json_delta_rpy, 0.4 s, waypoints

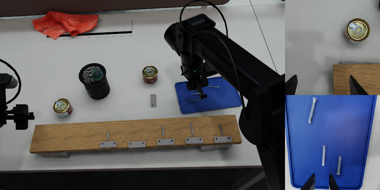R 422 -120 58, 5 -19 -98, -98 -20 -2, 17. L 274 375 141, 50 1 -86, 0 -100 -1, 57. Camera -3 -10 691, 53 7 -85, 3 -100 -7

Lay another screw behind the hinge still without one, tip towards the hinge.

{"right": {"position": {"x": 2.0, "y": -4.9, "z": -11.5}, "rotation": {"roll": 0.6, "pitch": 1.4, "yaw": -3.5}, "grip": 0.18}, "left": {"grip": 0.66}}
